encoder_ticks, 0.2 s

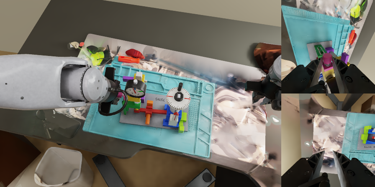R joints 34 -46 -55 -90 -15 -52 41, 442 -275 169, 2 -1 -100, 0 100 -1, 22. L joints -39 -40 63 -120 126 -26 11, 417 159 142, 39 -23 -89, 92 3 39, 23. Camera 83 40 790, 47 7 -88, 16 -99 0
2437,1519,1419,1026,1882,1461,2518,22,1600,1588,2766,684,3484,1748,2177,23

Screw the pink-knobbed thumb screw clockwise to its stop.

2437,1519,1419,1026,1882,1461,2518,23,1614,1632,2790,606,3535,1717,2028,0
